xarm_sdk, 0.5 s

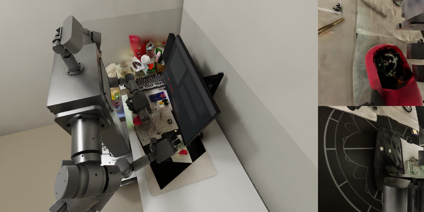R 312 -200 59, 8 55 -83, -95 29 10, 85, tips -59 -45 148, -84 -142 146, -60 -161 144, -6 -90 64. L 223 15 70, -8 -3 -100, 54 -84 -2, 48, tips -57 82 129, -68 144 127, -40 155 127, -11 105 32. Camera 181 -537 973, 16 55 -82, 96 -28 0
right.set_servo_cartesian([312.4, -199.8, 59.2, 172.8, 32.7, -111.1])
right.set_gripper_position(582)
right.move_thumb(-59.3, -45.4, 147.7)
right.move_index(-84.4, -142.2, 146.1)
right.move_middle(-60.0, -161.0, 143.6)
right.move_ring(-5.6, -90.0, 63.8)
left.set_servo_cartesian([222.9, 15.4, 69.9, -178.8, 4.6, 32.5])
left.set_gripper_position(316)
left.move_thumb(-57.0, 81.9, 128.9)
left.move_index(-68.2, 143.5, 127.2)
left.move_middle(-39.6, 155.0, 127.4)
left.move_ring(-11.1, 104.9, 32.4)

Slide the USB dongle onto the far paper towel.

right.set_gripper_position(597)
right.move_thumb(-59.4, -45.7, 147.6)
right.move_index(-84.0, -141.6, 146.0)
right.move_middle(-59.5, -160.2, 143.5)
right.move_ring(-5.6, -90.1, 64.0)
left.set_servo_cartesian([223.9, -11.7, 70.0, -178.8, 4.6, 29.3])
left.set_gripper_position(307)
left.move_thumb(-56.9, 81.8, 128.9)
left.move_index(-68.3, 143.7, 127.2)
left.move_middle(-39.5, 154.9, 127.3)
left.move_ring(-11.1, 104.9, 32.3)
